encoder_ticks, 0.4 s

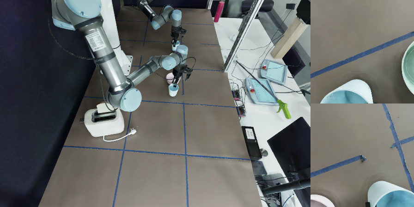R joints 45 -61 93 -94 118 72, 525 -294 84, -4 -9 -99, -36 -93 10, 3. L joints -41 -126 -91 -88 -113 -37, 523 218 86, 4 9 -99, -36 -93 -10, 3. Camera 418 -1135 1015, -3 58 -82, 100 6 1
2563,1357,3107,979,3386,2871,3,1586,616,1012,1044,767,1622,3

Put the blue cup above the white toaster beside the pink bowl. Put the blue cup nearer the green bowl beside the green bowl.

2558,1355,3095,995,3383,2877,40,1591,617,1024,1030,771,1618,40
